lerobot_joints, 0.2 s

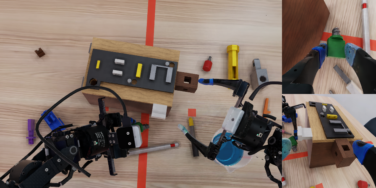R joints 9 41 -36 64 -5 34 50, 280 -91 150, 41 90 -14, 90 -38 20, 95. L joints -8 -32 49 82 5 -26 7, 235 23 49, 33 -64 -69, -94 -21 -25, 28. Camera 128 1 819, 24 1 -97, 6 -100 0
{"right_j1.pos": 9.0, "right_j2.pos": 40.9, "right_j3.pos": -36.0, "right_j4.pos": 64.1, "right_j5.pos": -4.7, "right_j6.pos": 33.6, "right_j7.pos": 50.5, "right_grip.pos": 100, "left_j1.pos": -8.2, "left_j2.pos": -31.8, "left_j3.pos": 49.4, "left_j4.pos": 82.4, "left_j5.pos": 4.7, "left_j6.pos": -25.7, "left_j7.pos": 6.8, "left_grip.pos": 30}

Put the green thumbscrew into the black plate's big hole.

{"right_j1.pos": 0.7, "right_j2.pos": 44.6, "right_j3.pos": -32.8, "right_j4.pos": 74.9, "right_j5.pos": -5.1, "right_j6.pos": 23.0, "right_j7.pos": 46.6, "right_grip.pos": 95, "left_j1.pos": -8.2, "left_j2.pos": -31.9, "left_j3.pos": 49.4, "left_j4.pos": 82.4, "left_j5.pos": 4.7, "left_j6.pos": -25.7, "left_j7.pos": 6.8, "left_grip.pos": 0}
